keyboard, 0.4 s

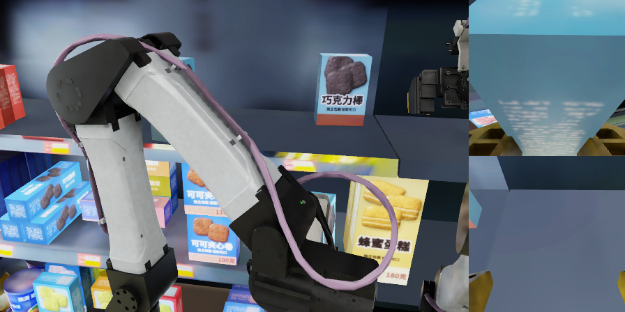R 360 168 624, 11 55 83, 99 0 -13, 94. L 114 362 477, 39 43 81, 92 -9 -39, 34. Camera 487, 0 38 93, 100 0 0

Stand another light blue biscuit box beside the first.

L> a8 f19 w14 i1 q5 j1 x11
